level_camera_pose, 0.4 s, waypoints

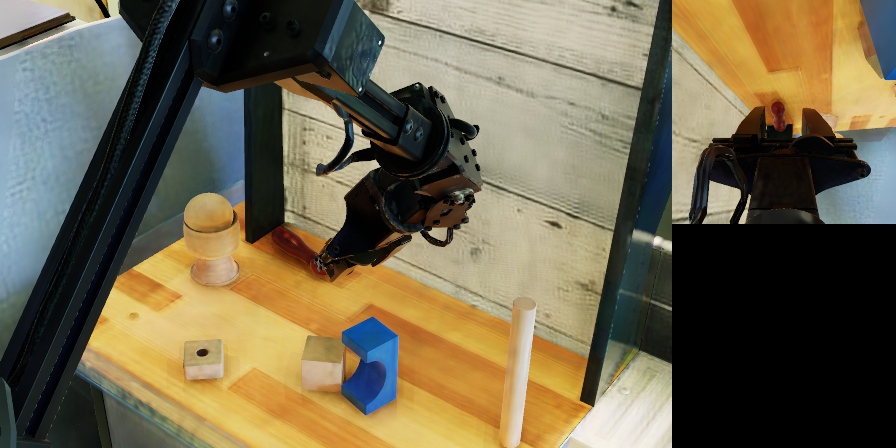R 13 456 649, -39 77 50, -79 -1 -61, 36. Camera 508, 0 55 84, 100 0 0
R503614412461577550421499439036

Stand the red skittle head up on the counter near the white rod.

R500613416464572560415501447031
